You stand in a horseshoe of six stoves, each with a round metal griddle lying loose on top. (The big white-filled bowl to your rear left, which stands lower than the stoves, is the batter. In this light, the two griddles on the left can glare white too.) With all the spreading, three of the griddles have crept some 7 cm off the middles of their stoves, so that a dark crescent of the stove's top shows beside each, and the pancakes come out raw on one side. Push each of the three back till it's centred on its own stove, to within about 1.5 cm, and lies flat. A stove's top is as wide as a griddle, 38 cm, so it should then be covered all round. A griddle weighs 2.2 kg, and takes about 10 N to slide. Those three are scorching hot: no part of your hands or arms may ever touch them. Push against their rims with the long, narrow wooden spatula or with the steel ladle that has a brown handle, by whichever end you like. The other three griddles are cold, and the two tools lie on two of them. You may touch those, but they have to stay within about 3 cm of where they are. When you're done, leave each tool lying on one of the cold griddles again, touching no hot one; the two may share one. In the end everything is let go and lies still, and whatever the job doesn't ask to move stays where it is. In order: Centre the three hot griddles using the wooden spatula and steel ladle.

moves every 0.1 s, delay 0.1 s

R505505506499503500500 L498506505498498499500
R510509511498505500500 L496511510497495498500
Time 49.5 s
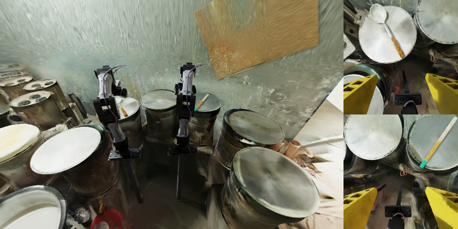C537 R520623471495589546600502506094 L399624463496589545600501507094

R518517520496510501500 L493521518495491497500
R526523526496513501500 L491528524493488496500
R526523526496513501500 L491526524494488496500
R526523527497514500500 L492527526494488497500
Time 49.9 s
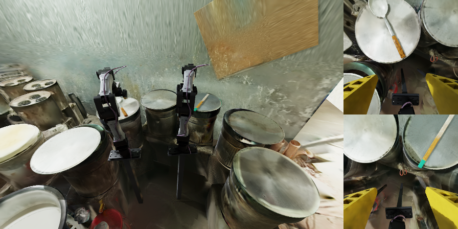C537 R526629477498591541600504496094 L397631469496593537599498516094

R526522528497515500500 L492527526495487497500
R528523529497515500500 L492528527494486497500
R530525529497516500500 L491531528494485497500
R531523530497517500500 L490531529494485498500
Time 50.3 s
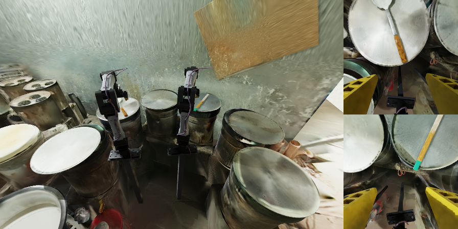C537 R534638484502594535598504483094 L394641476495596528596496528094

R531520530498517499500 L490527530495485499500
R532519531499517499500 L491524529495485500500
R532519531499517499500 L491521529496485500500
R532519530499516499500 L491521527496486500500
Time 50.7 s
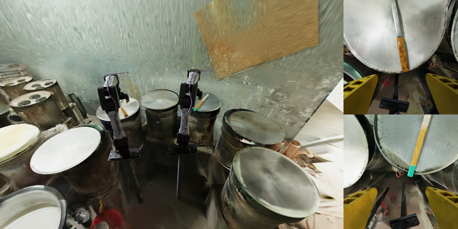C537 R542646493507595530595503468094 L391652484494598519591498541094

R530518528499515499500 L493517521497488501500
R526516523499514499500 L495512516498491501500
R522512519499512498500 L497506511499493501500
R519509515499510498500 L498502510499495501500
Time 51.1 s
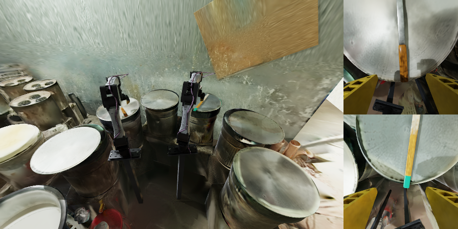C537 R550652501511596526590502456094 L389658489492599515587499550094

R517508512499509498500 L498502509499496501500
R513505508499507499500 L499503506499497501500
R512505506499506499500 L501502502
R511505505499505499500
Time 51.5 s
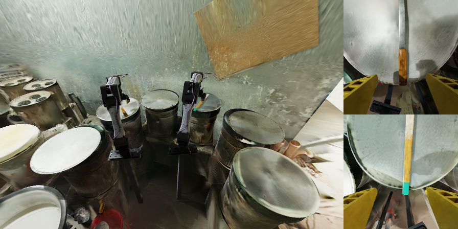C537 R553654504513596525587501451094 L388659491492599515585499553094

R511506505499505499500
R511507505498505499500
R511508505498505499500
R511507505498505499500
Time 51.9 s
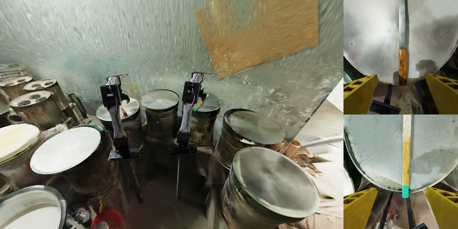C537 R555656506514596524585501448094 L389659491491599514585500553094

R509506502498504500500
R507503501499503500500
R506502499
R505502498
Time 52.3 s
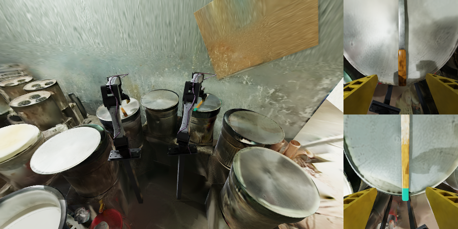C537 R556657507514596523584501446094 L389659492491599514585500553094

R504502498
R504502499
R503502499
R502502499
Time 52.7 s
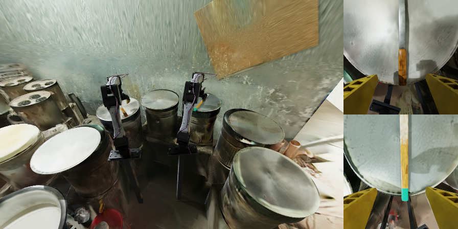C537 R557657506514596523584501446094 L389659491491599514585501553094

R501502499
hold
hold
hold
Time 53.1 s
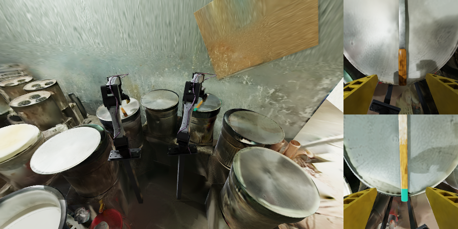C537 R557657506515596522584500445094 L389659491491599514585501553094

hold
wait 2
R502505502498500501460 L499506502498501499460
R504510504496500502460 L499512503495501497460
R508521508492500505472 L499523504491501495472
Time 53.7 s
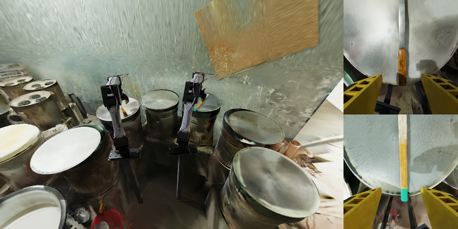C537 R558658507514597522583500445055 L389660492491599513585501553056

R510529509488500507492 L498531503488501492492
R508534507487499508500 L499533500488501491500
R504535503487498509500 L500532499489501491500
R498529496490497508500 L500525496493500493500
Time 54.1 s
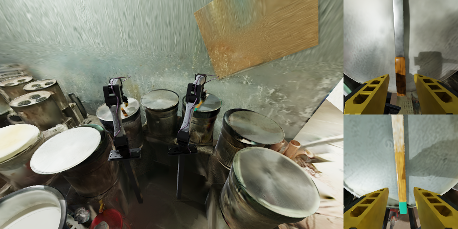C537 R563668512510599510582497443048 L388671495496600501585503552049

R495522496494497506500 L499519496496500495500
R493516495497497504500 L500514496499500496500
R493515496498497504500 L499515496499500497500
R494513498499497503500 L499515495499500497500
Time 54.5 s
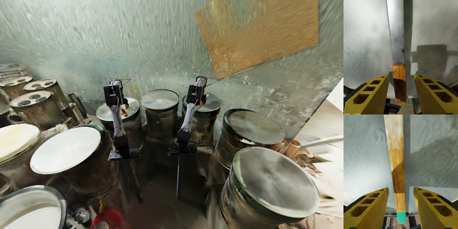C537 R563675510507600504583497444048 L389675495498600498585503552049

R495508501501498502500 L499513496
R496505502502498502460 L499510496499500497460
R496505502502498502460 L499508496499500497460
R493505503502498503473 L499506496499500498472
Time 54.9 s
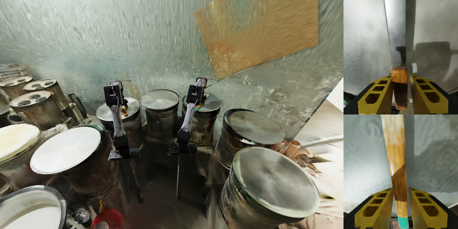C537 R564676510508600504582496443021 L388677495498600498585503552023

R492505503501497503481 L499506496499500497478
R492505503501497503481 L499506496499500497478
R492505503502497503481 L499506495499500497478
R493496503503498502490 L499498496500500499490
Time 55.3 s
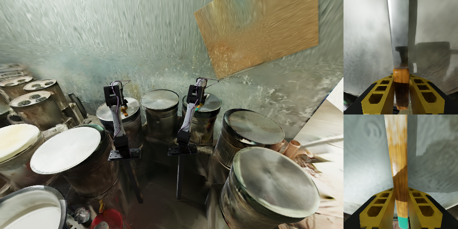C537 R564676510508600504583496444021 L388677495499600498585501552023

R494488503503498502490 L500490496501500500490
R497471501506499501490 L498474494503500502490
R499454498509500499490 L497458492506499503490
R512442486513504496490 L492445480511496503490
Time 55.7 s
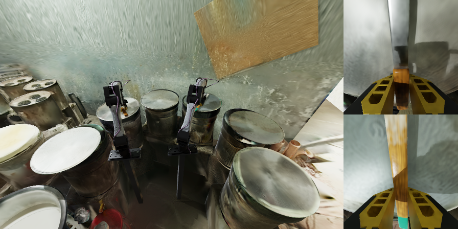C537 R563675511505600507583499445021 L388676494500600498585501552023

R522431475517507493490 L487434469517492503490
R530435466519509492490 L484438463520490503490
R535447467519510492490 L482449464520489503490
R534461472517509492490 L484463470519489503490
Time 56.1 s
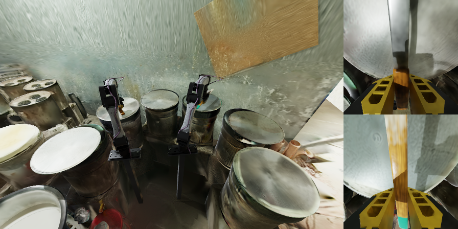C537 R569659500510597520578504438021 L383661481499600510580495560023

R524474485513506493490 L490476484515493502490
R523476485513505493490 L489478484515493503490
R525473482514506492490 L487476482518492504490
R529469474516507491490 L484473473519490504490
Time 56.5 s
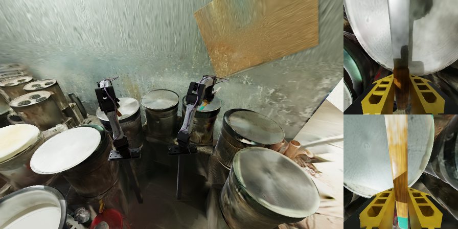C537 R575658492514595527574508433021 L380660472498599517574490566023

R528467480514507491490 L486471480517492505490
R528466482515506490490 L486471483518493507490
R528469482515506490490 L485476481518493507490
R529472475514506490490 L485478473518492507490
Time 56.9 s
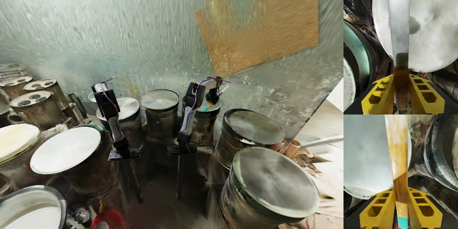C537 R583654483521591536568512428021 L376656461494596528567483572023

R526472479512506490490 L485477480516494507490
R527469481513506489490 L485475483516495509490
R527469480513505488490 L484477482516495510490
R530470475513506488490 L483478474516493510490
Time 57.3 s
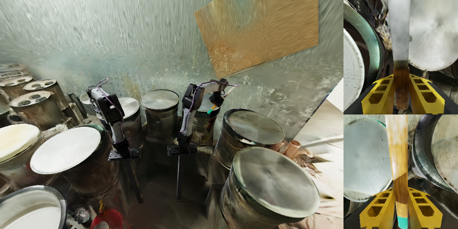C537 R590651474529587541563515424021 L371654450489593536560478577023

R527471479511506489490 L485478480514495510490
R527470480511505488490 L485476482514496512490
R527471480512505487490 L484478480514496513490
R530471474512506486490 L482479473514495513490
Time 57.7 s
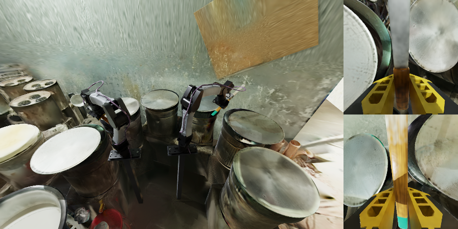C537 R598648465537581545558518420021 L367652440481589542552474581023

R527471478510506487490 L484478481512496513490
R528468480510505486490 L484476483512498514490
R529468480510505485490 L483478481511498515490
R531469474510506485490 L480478473511496516490
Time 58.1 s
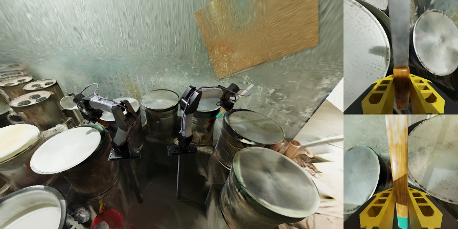C537 R605646456546575547553520417021 L363650429472584545545470584023

R527471478508505486490 L484478482509498516490
R527469479508505485490 L483476483508500517490
R528468478508505484490 L481476481508499518490
R532468472509506483490 L478476472508497519490
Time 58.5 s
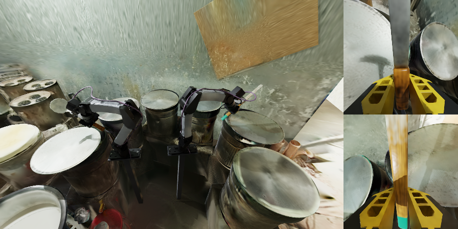C537 R613645448554570548548521415021 L359649419462580546539468586023

R527468477507505485490 L482477481506499518490
R528467478507505484490 L482475483505500519490
R529467478506504483490 L480474481504500520490
R533469473507505483490 L477474472504497521490
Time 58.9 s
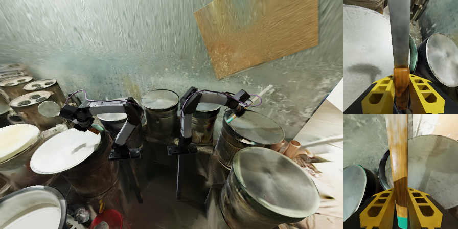C537 R620642439563562547544522413020 L354647409452575546534467588023

R528473476505505485490 L480475479503499519490
R530476478504505486490 L480476481502501519490
R531479478504505486490 L478476478502500519490
R536480472504506486490 L475475471502498520490
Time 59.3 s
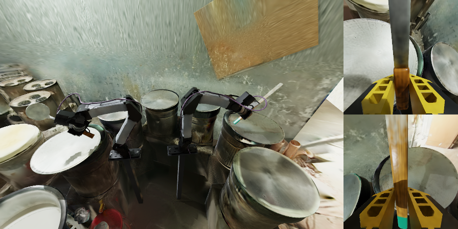C537 R628639430571554545540522411020 L349645399442569543529468590023

R531480475503506487490 L479476478500499519490
R531478475503506486490 L478475478499500519490
R532474476503506485490 L477473476499500520490
R537473470504507483490 L475473468499497521490
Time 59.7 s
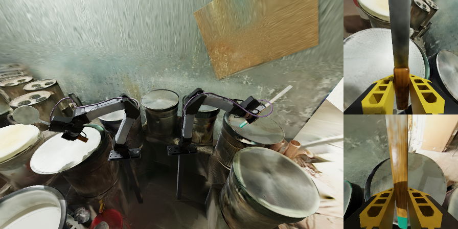C537 R636639422577548541535521409020 L344644389433563540524468592023

R532474474503506485490 L478473475498499519490
R533472474503506485490 L478471476496499520490
R535468474502506483490 L477471474496499520490
R540466468502507482490 L474470466495497520490
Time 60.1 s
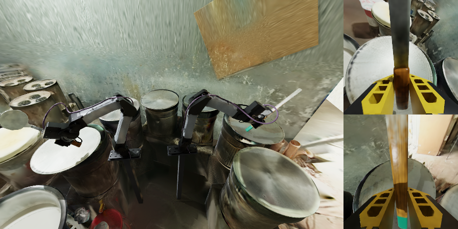C537 R643641413583542537531520407020 L339643379426557535520469593023

R533467473502507484490 L478472473495498518490
R532468473501507484490 L478470473494498518490
R533468472501507483490 L477467470494497520490
R539468466501508482490 L474467463493496520490
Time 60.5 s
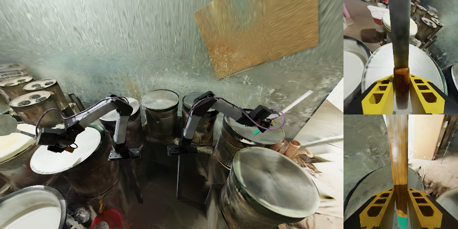C537 R652640404588536532527519406020 L335644369420552529515472595023

R533470470501507484490 L477468471494497518490
R531472471500507485490 L477467470493497518490
R531472472499507485490 L476464467491497519490
R536472468499508484490 L473464460490495520490
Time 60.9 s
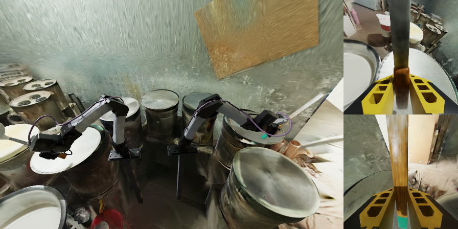C537 R660641396592529527522517404020 L330644359415547522510474596023

R528474473499507486490 L478464469491497518490
R522476477499507488490 L478463471490497517490
R517475482499506489490 L479461472489497517490
R517473484499506489490 L479462471489497516490
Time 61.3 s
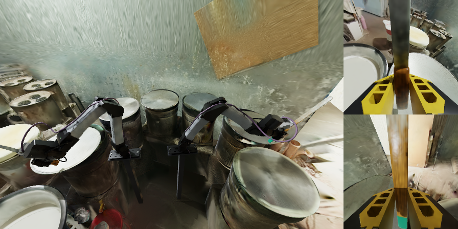C537 R666642390594525524520516403020 L325645350411543516506475597023

R516474483499506490490 L481465472489497515490
R514477483499505491490 L484465476490497514490
R512477485500505491490 L487464482490498513490
R510476488500505491490 L488464483490498512490
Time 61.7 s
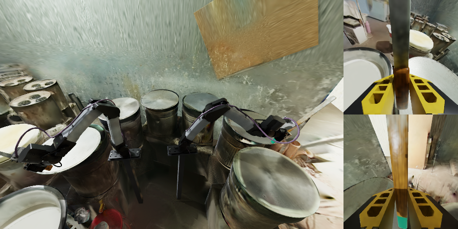C537 R668642388595523522519515403020 L322646344409540513504477597023

R509475490500504492490 L489465484490498512490
R508475491499504492490 L489467483490498511490
R508476492499504493490 L489469483490498511490
R507477492499504493490 L489469484490498510490
